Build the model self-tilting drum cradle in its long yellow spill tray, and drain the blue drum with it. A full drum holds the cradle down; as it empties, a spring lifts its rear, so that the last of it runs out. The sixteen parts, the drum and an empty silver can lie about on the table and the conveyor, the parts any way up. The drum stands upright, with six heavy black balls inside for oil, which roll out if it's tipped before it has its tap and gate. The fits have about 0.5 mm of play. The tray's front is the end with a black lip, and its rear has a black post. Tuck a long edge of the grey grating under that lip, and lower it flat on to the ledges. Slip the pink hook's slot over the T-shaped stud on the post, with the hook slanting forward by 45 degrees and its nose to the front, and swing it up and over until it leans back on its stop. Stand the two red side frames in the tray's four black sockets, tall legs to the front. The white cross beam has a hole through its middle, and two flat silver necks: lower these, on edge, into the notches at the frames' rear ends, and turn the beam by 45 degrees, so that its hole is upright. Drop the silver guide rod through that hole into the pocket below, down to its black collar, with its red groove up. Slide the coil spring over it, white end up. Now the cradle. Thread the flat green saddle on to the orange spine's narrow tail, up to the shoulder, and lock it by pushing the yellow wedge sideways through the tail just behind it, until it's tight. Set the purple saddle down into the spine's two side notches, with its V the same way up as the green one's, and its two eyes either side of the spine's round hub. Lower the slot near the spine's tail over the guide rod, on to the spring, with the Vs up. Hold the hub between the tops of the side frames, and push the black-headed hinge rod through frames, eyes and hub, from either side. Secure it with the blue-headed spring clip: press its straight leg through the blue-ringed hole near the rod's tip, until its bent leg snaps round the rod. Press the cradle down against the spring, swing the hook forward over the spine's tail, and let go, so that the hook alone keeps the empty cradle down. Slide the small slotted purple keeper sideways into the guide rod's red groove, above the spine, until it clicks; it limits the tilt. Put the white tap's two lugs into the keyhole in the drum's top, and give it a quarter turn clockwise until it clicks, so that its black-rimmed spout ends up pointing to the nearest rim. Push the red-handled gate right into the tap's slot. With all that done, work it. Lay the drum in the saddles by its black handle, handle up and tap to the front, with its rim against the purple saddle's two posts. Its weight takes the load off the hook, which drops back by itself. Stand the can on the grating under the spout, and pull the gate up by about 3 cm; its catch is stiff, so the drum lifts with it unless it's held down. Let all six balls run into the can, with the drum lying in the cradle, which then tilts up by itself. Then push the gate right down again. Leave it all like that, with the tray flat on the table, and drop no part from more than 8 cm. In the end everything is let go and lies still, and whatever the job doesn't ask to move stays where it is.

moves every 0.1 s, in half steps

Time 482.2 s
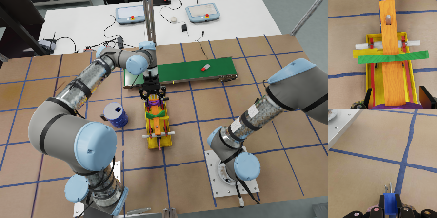C565 R634743352434570473462500592017 L484705353505586449400500491065

R502488500
R502494500
R500496500
hold
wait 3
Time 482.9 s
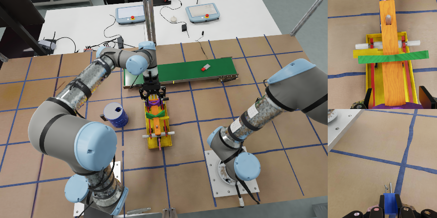C565 R635742352435571473462500592017 L484705353505586449400500491065

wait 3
L472478515498488502500
L408428541496460501500
L343378561494434501500
L327364563494426501500
L359390547496440501500
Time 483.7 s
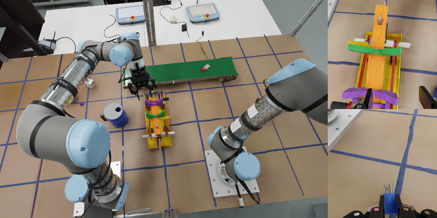C565 R634742352435571473462500592017 L469694359515585449405499470065

L406426529498460500500
L448460514498478500500
L475480507500490500500
L490490503
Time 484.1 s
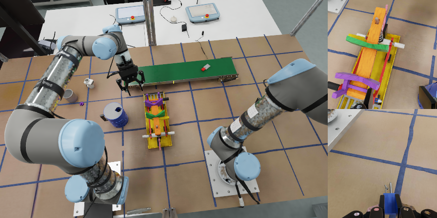C565 R634742352435571473462500592017 L461687361522584451409499458065

L496496501
hold
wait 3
L485502510500496500500
L437508535500488500500
